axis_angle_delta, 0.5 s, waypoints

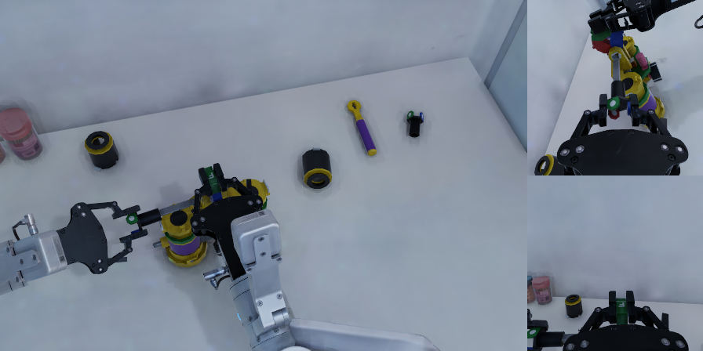R 573 -18 175, 98 17 13, 17 -99 -1, 12. L 556 94 128, 29 -93 -22, -85 -15 -50, 25. Camera 205 -3 744, 53 -12 -84, -21 -98 0

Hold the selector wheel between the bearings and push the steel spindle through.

right position: 0.0 0.0 -1.7; rotation: -0.71 0.60 0.38 0.5; gripper: 0.0
left position: 0.0 0.0 0.0; rotation: 0.10 0.34 0.93 0.1; gripper: 0.0
